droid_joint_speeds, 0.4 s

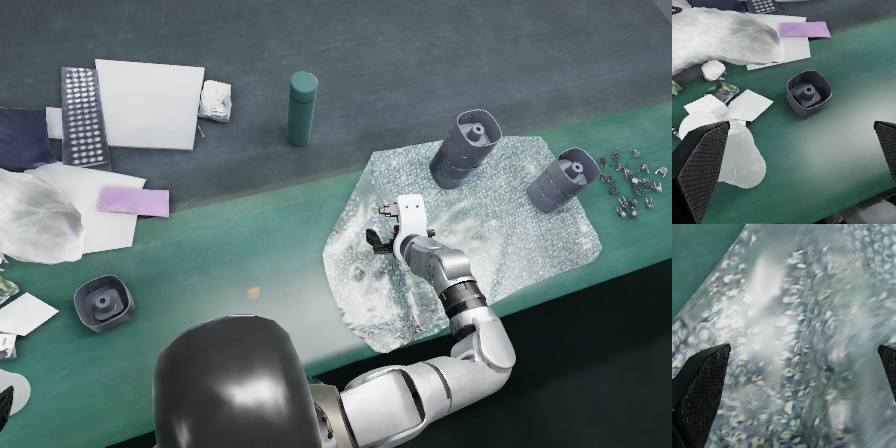R joints -8 -66 3 7 78 41 -7, 293 -337 51, 64 -5 -77, -16 -98 -7, 82. L joints 36 63 101 -37 -58 84 -63, 162 283 272, 76 -29 -58, -35 -94 0, 82. Camera 2 -4 865, 37 -26 -89, -32 -94 14

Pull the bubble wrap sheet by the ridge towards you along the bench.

[-0.03, -0.10, 0.13, 0.04, 0.11, -0.05, -0.08, 0.00, 0.00, 0.00, 0.00, 0.00, 0.00, 0.00, 0.00, 0.00]
